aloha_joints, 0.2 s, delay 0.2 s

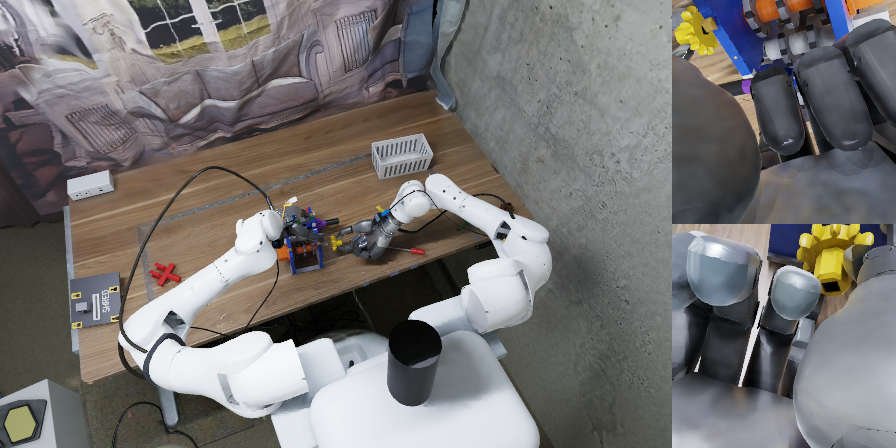R joints -24 -55 -48 -89 142 -54 -43, 466 -83 70, 25 96 -9, 48 -4 88, 17, tips -46 -152 230, -45 -179 230, -8 -128 156, 13 -124 144, 20 -139 139. L joints 8 51 65 -133 2 61 -33, 463 7 164, -33 -35 -88, 92 8 -38, 93, tips -70 123 226, -70 230 222, -16 144 139, 0 148 130, 17 150 127. Camera -195 170 1238, 52 -19 -83, -34 -94 0
[0.131, 0.885, 1.131, -2.329, 0.042, 1.066, -0.578, 0.98, -0.070, 0.123, 0.226, -0.070, 0.230, 0.222, -0.016, 0.144, 0.139, 0.000, 0.148, 0.130, 0.017, 0.150, 0.127, -0.422, -0.965, -0.831, -1.551, 2.474, -0.941, -0.742, 0.18, -0.046, -0.152, 0.230, -0.045, -0.179, 0.230, -0.008, -0.128, 0.156, 0.013, -0.124, 0.144, 0.020, -0.139, 0.139]

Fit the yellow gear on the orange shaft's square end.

[0.131, 0.885, 1.131, -2.329, 0.042, 1.066, -0.578, 1.00, -0.070, 0.123, 0.226, -0.070, 0.230, 0.222, -0.016, 0.144, 0.139, 0.000, 0.148, 0.130, 0.017, 0.150, 0.127, -0.348, -0.925, -0.891, -1.486, 2.614, -0.952, -0.895, 0.00, -0.046, -0.152, 0.230, -0.045, -0.179, 0.230, -0.008, -0.128, 0.156, 0.013, -0.124, 0.144, 0.020, -0.139, 0.139]
